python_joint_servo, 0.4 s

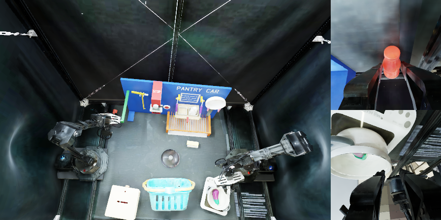R joints 14 -27 56 34 66 78, -157 -329 120, -48 -16 -86, 21 -98 6, 21. L joints 68 0 57 82 8 85, 330 369 23, 53 -7 -85, 12 99 0, 28. Camera -231 66 1244, 45 -4 -89, 1 -100 5
right.servo_j([0.249, -0.468, 0.970, 0.597, 1.159, 1.366])
right.gripper.move(0.021)
left.servo_j([1.187, 0.004, 0.997, 1.436, 0.144, 1.481])
left.gripper.move(0.028)

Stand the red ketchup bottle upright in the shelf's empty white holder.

right.gripper.move(0.022)
left.servo_j([1.169, -0.087, 0.995, 0.974, 0.191, 1.925])
left.gripper.move(0.000)
